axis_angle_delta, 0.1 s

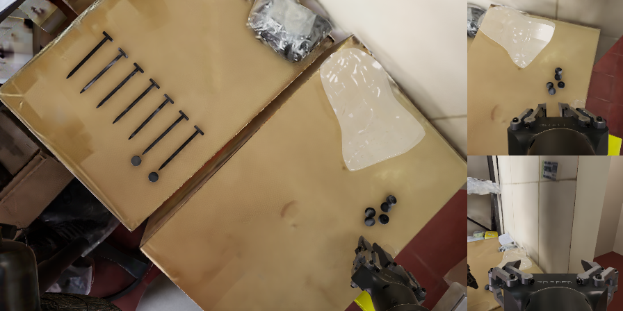R 420 -334 205, 93 27 -25, 27 -96 0, 102. L 437 -128 90, 30 -16 -94, -46 -89 0, 22. Camera 596 150 729, -5 -12 -99, 1 -99 12

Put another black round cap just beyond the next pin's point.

left position: 0.7 -0.4 -0.2; rotation: -0.80 -0.42 -0.43 0.2; gripper: 2.3
